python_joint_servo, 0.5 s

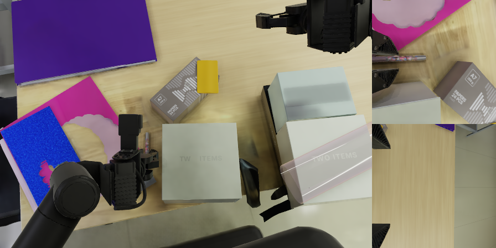R joints -76 -67 83 -103 -113 30 -43, 588 -308 252, 66 0 -75, 0 -100 1, 108. L joints -13 31 -38 -111 84 56 59, 376 78 41, 41 -16 -90, -24 -97 6, 24. Camera 154 17 880, 32 -7 -94, -21 -98 0
right.servo_j([-1.332, -1.163, 1.446, -1.794, -1.966, 0.522, -0.757])
right.gripper.move(0.108)
left.servo_j([-0.229, 0.541, -0.671, -1.942, 1.464, 0.970, 1.036])
left.gripper.move(0.024)

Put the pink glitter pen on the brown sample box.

left.servo_j([-0.207, 0.544, -0.672, -1.937, 1.437, 0.941, 1.021])
left.gripper.move(0.022)
